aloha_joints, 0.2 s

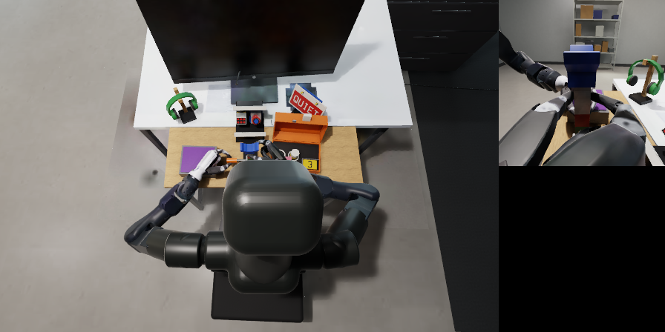R joints -36 -36 65 -29 40 8 -43, 352 30 192, -1 100 0, 100 1 2, 20, tips 15 96 170, 16 134 185, 0 92 117, -19 97 119, -36 103 117. L joints -10 45 -37 -16 -6 -2 11, 355 111 93, 7 -97 -24, 97 1 25, 19, tips -2 98 162, -2 138 174, 10 97 113, 24 100 112, 41 104 109. Camera -16 19 1138, 31 1 -95, 0 -100 -1
[-0.177, 0.783, -0.645, -0.280, -0.103, -0.034, 0.187, 0.20, -0.002, 0.098, 0.162, -0.002, 0.138, 0.174, 0.010, 0.097, 0.113, 0.024, 0.100, 0.112, 0.041, 0.104, 0.109, -0.629, -0.633, 1.130, -0.510, 0.697, 0.142, -0.742, 0.20, 0.015, 0.096, 0.170, 0.016, 0.134, 0.185, 0.000, 0.092, 0.117, -0.019, 0.097, 0.119, -0.036, 0.103, 0.117]

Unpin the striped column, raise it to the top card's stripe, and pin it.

[-0.183, 0.765, -0.654, -0.286, -0.092, -0.015, 0.188, 0.00, -0.002, 0.097, 0.162, -0.002, 0.138, 0.174, 0.010, 0.097, 0.113, 0.024, 0.100, 0.112, 0.041, 0.104, 0.109, -0.629, -0.633, 1.130, -0.510, 0.697, 0.142, -0.742, 0.00, 0.015, 0.096, 0.170, 0.016, 0.134, 0.185, 0.000, 0.092, 0.117, -0.019, 0.097, 0.119, -0.036, 0.103, 0.117]
